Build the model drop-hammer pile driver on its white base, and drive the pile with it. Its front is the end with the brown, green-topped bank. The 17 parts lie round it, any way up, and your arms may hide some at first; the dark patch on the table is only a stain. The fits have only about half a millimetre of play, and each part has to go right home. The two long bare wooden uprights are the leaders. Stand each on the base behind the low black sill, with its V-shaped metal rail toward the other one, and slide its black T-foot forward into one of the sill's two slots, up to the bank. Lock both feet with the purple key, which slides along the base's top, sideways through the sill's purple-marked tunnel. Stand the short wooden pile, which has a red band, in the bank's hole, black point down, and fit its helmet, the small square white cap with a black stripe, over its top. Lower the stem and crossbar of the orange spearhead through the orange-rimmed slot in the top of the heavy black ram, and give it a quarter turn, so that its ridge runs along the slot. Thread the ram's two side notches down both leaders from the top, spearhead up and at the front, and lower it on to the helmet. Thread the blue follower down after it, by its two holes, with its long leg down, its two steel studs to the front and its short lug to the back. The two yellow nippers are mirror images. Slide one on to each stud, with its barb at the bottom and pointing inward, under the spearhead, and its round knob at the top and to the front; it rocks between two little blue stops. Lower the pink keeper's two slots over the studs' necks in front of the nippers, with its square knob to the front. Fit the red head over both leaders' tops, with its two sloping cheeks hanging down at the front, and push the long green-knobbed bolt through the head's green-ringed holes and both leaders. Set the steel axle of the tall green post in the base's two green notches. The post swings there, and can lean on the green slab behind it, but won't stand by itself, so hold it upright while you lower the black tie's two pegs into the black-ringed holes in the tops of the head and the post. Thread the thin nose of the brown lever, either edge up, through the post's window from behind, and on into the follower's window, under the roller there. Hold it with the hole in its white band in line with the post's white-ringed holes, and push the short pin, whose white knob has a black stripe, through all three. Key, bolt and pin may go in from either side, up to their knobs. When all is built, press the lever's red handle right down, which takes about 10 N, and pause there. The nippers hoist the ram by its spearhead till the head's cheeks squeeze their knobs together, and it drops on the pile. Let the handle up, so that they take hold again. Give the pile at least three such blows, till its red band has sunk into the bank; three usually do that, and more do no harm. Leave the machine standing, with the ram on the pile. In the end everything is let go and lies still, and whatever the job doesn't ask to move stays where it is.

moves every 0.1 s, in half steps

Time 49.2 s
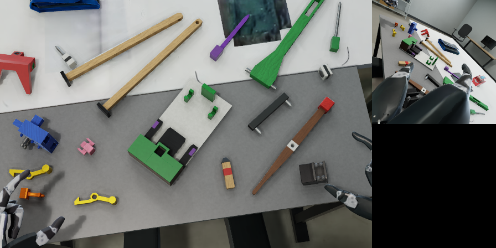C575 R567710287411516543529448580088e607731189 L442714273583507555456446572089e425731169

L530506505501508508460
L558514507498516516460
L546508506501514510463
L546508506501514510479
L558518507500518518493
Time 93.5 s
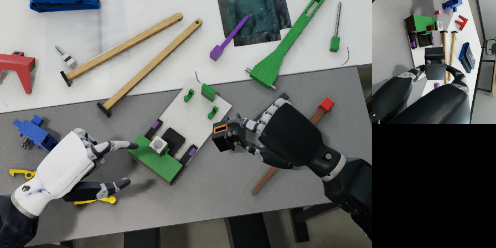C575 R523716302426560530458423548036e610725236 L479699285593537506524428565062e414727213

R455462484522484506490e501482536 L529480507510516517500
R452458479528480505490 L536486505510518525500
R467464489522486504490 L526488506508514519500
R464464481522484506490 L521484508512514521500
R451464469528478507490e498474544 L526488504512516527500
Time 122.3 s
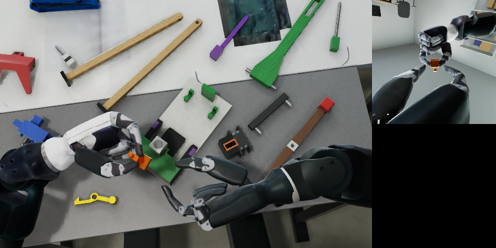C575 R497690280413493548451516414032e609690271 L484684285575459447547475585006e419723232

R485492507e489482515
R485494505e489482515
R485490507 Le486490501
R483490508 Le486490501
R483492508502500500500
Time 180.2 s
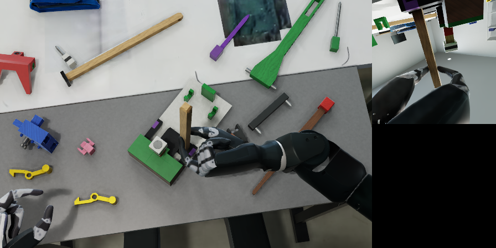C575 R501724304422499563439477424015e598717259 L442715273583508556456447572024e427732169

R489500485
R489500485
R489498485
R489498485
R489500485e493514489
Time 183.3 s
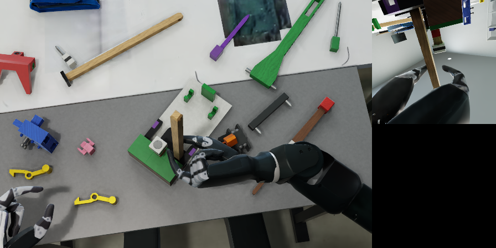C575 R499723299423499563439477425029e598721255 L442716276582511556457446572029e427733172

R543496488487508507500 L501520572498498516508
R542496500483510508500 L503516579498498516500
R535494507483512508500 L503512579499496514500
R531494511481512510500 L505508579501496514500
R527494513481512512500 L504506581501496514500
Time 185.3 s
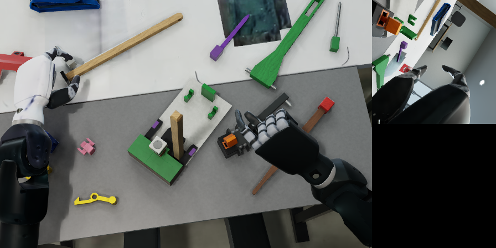C575 R529716312446521582447416487029e609726235 L446735342554567550470460586032e430726237

R551506509470512519500 L531522559467494511500e554466585
R552510503470510519500 L537510558467494513500e564460588
R552510499472508521500 L547500551469494507500
R552510499472508521500e525492470 L548496545469494509500
R555512497470508521500e527490468 L545502536475496512500
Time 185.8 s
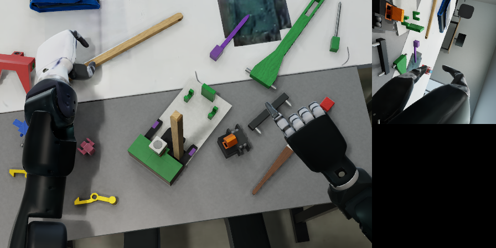C575 R541717314447531579466407514029e613726228 L453742352543585530467483593032e441717255

R557508495472508521500 L549508533481498508500
R555508491474508522500 L540520522490500503500
R552510485474506524500 L529526515
R544510482472504523500 L511518507e536502503
R538512479472502523500 L504508502e532506501
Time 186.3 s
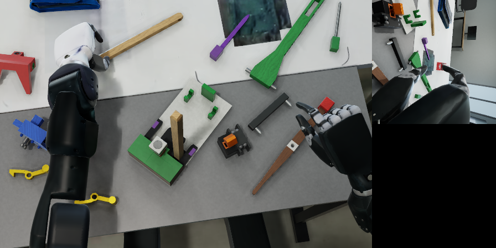C575 R553718313443537573488408538029e618724221 L458746356539589525467488594032e451712261

R532510477474500524500 L508502499
R531510475473500526500 L510502499
R525508472473498526500
R521506470473498526500
R521502466475496526500 Le524504500
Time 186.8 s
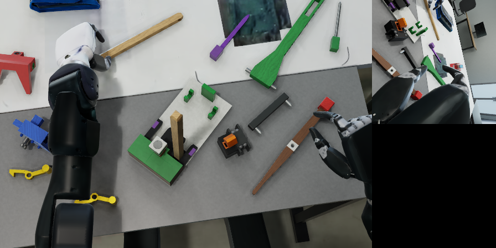C575 R560718307433538564510419558029e621722213 L458746356539588525467488594032e453713261

R520500462477494526500e525478466 Le530504501
R518498458477492526500e527474466 L510500499
R518492458479490526500 L506500499
R517488451481490528500
R517486451483490527500 L496500500
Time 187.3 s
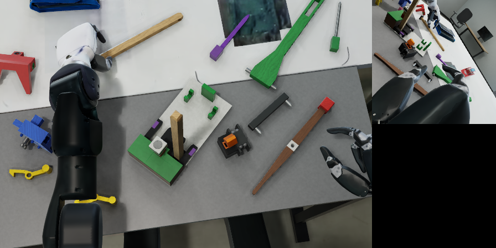C575 R564715298420528552525436573029e626718205 L459746356541588525467489594032e456713261

R509494465489492515500 L496500500e524500502
R509494471491492511500 Le526500502
R507488472493492513500 L508500501
R507488472495494512500
R504492476495494510500 L496500500
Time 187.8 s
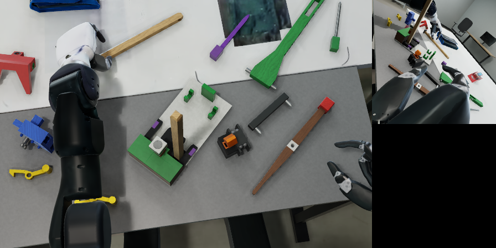C575 R565713292414521546528444578029e629714200 L459746356541588525467489594032e459713261

R503494484495496506500
R503494486498496504500 L496502500e520498502
R501492486497496506500 Le522498502
R502492484497496508500 L508500501
R502490484499496506500
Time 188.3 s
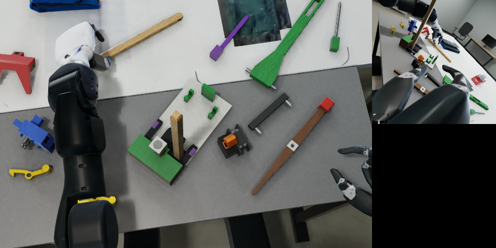C575 R566711289411517543529448580029e630712198 L459746356540588526467488593032e461713262

R501492486500496504500 L496502498
R501496492 L496502498
R500498496
hold
hold
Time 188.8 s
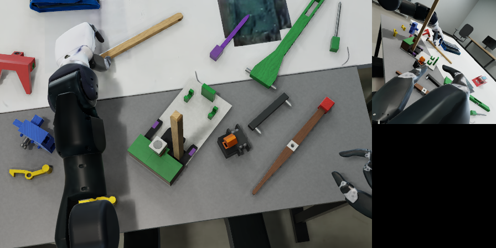C575 R566711287410516542528448581029e630712197 L459746356540588525467489594032e462713262

hold
L502506500
L504512500
L504510500
L504512500
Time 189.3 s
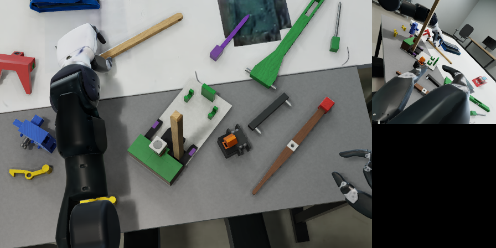C575 R566710287410516541528448581029e630711197 L459748356540588525467489594032e462713262

L504512502
L504512500
L504512500
L504512500e514496503
L504510500e516496503
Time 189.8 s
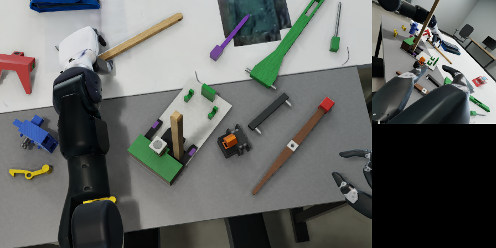C575 R566710287410516541528448581029e630711197 L459751356539589525467488594032e463713261

L508504503
L506498505
L502496504
L500496502
hold
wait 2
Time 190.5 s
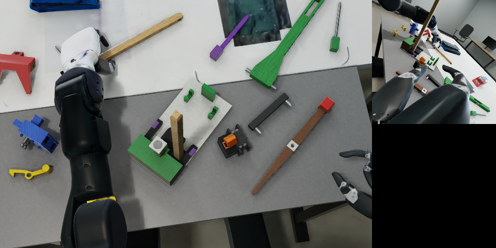C575 R566710287410516541528448581029e630711197 L460751356540588525467489594032e464713262

L498500502500498500465
L496498502500498500465
L496498502500500500486
L498498500500500500485
L498498500500500500485
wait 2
R480500516507498495506 L498478502
R461500532515496489506 L498454504
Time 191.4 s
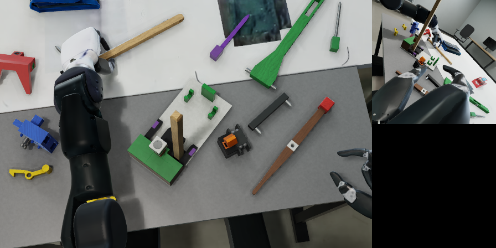C575 R564710288410518541525445580031e630712199 L460750356541588523467491594018e464713262

R448494545521494486500 L483432512510498503490
R443488551523492486500 L470420519518496506490
R447482547523492488500 L466432515516498505490
R448480543523494490500 L459438512517498508490
R446480539523492488500 L451438513521498508490
